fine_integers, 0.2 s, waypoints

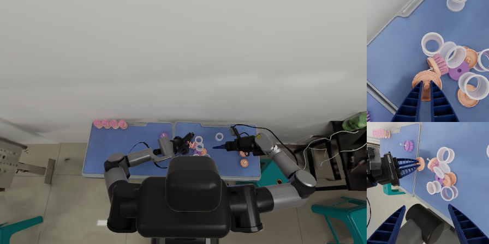R 295 -211 192, 8 73 -68, 15 -68 -71, 72. L 350 -25 79, 30 -44 -85, -79 -61 4, 12. Camera 19 -4 1364, 36 0 -93, -1 -100 -1
29504,-21145,19197,-23212,-1336,-1696,7174,35008,-2500,7948,25071,-12085,6937,1226

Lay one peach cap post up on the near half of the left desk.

29150,-20182,18741,-23570,-2128,-1873,7206,33932,-129,7315,25168,-12213,6849,0
